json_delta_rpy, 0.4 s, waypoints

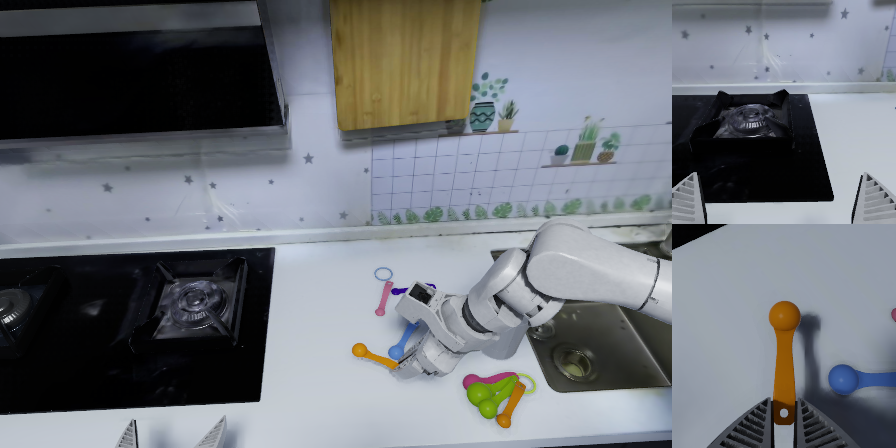R 471 -93 69, 25 36 -90, 82 -57 0, 16. L 334 260 168, 92 -1 -39, -2 -100 -1, 119. Camera 10 26 807, 76 -1 -64, -5 -100 -3

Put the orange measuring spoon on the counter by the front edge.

{"right": {"position": {"x": -41.1, "y": 15.2, "z": -29.0}, "rotation": {"roll": 0.4, "pitch": -0.6, "yaw": 4.2}, "grip": 0.00}}
